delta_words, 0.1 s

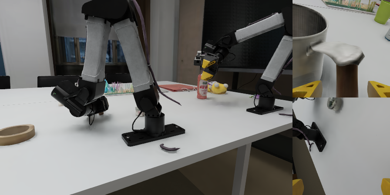R 291 38 803, -70 56 -44, 20 75 63, 78. L -213 174 668, 3 19 98, 96 -28 2, 44. Camera 219, 0 21 98, 100 0 0

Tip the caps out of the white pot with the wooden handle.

R right 0 tipaway 0 open 1 L right 1 down 2 away 5 tipnear 1 ccw 1 tipright 3 close 1
